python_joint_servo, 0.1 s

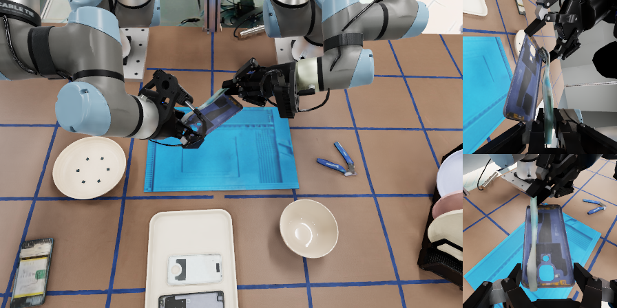R joints 96 -74 94 -86 -58 -132, 452 -51 211, -41 50 -76, 76 65 1, 76. L joints -84 -86 -128 -89 26 45, 355 34 241, -14 -91 -38, -23 -34 91, 16. Camera 853 -12 814, -48 7 -88, 4 100 7
right.servo_j([1.683, -1.297, 1.643, -1.495, -1.013, -2.296])
right.gripper.move(0.076)
left.servo_j([-1.462, -1.494, -2.226, -1.556, 0.460, 0.793])
left.gripper.move(0.016)

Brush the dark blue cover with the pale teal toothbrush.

right.gripper.move(0.036)
left.servo_j([-1.355, -1.482, -2.228, -1.727, 0.525, 0.973])
left.gripper.move(0.000)
